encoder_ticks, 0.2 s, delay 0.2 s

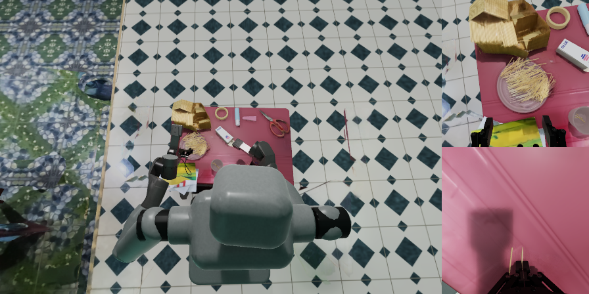R joints 6 6 -26 -76 -58 63 61, 323 -128 7, 1 0 -100, 73 -68 0, 1. L joints 18 31 11 -124 -50 60 32, 364 233 188, 56 -9 -83, -16 -99 0, 70. Camera -26 57 1344, 32 -1 -95, -1 -100 0
2115,2113,1747,1185,1392,2761,2747,1,2251,2398,2178,640,1478,2729,2409,70

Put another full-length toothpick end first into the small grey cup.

2108,2119,1746,1168,1382,2761,2766,0,2251,2398,2178,640,1478,2729,2409,70
